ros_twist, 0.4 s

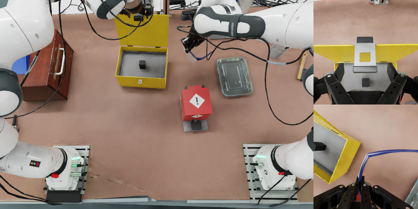R 534 -124 206, -10 25 -96, 34 -90 -27, 8. L 618 111 362, 39 -4 -92, -11 -99 0, 80. Camera -39 5 1038, 32 4 -95, -1 -100 -5

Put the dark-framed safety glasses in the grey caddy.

right_twist: {linear: {x: 0.000, y: 0.000, z: 0.000}, angular: {x: 0.00, y: 0.00, z: 0.00}}
right_gripper: {position: 0.000}
left_twist: {linear: {x: -0.006, y: 0.000, z: 0.000}, angular: {x: 0.00, y: 0.00, z: 0.00}}
left_gripper: {position: 0.080}
